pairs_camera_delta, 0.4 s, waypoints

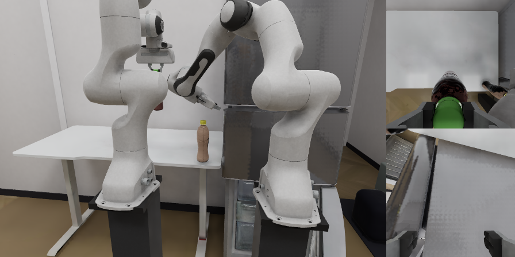R 123 -117 1242, 87 44 22, -9 -29 95, 78. L -196 -307 1254, 0 96 28, 99 4 -15, 29. Camera 937, 0 -96 -28

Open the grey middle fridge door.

R: position x=+33 y=+22 z=+15 rotation rx=-0.4 ry=+3.2 rz=+0.9 grip=+1 | L: rotation rx=+0.1 ry=-0.1 rz=+0.0 grip=-29
